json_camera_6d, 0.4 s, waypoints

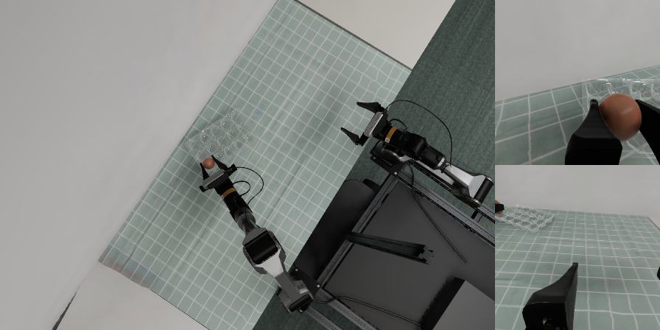R 354 -162 1379, -76 -46 45, 53 -85 4, 100. L -139 -8 1440, -53 -76 38, 83 -55 7, 41. Camera 1491, 0 -13 -99
{"right": {"position": [0.354, -0.162, 1.379], "rotation": [-0.366, -0.269, -0.891, 0.533, -0.845, 0.036], "gripper": 0.100}, "left": {"position": [-0.139, -0.008, 1.440], "rotation": [-0.160, -0.352, -0.922, 0.831, -0.552, 0.066], "gripper": 0.041}}

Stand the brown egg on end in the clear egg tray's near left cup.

{"right": {"position": [0.354, -0.162, 1.379], "rotation": [-0.366, -0.269, -0.891, 0.533, -0.845, 0.036], "gripper": 0.100}, "left": {"position": [-0.140, -0.007, 1.454], "rotation": [-0.150, -0.353, -0.923, 0.830, -0.552, 0.077], "gripper": 0.036}}
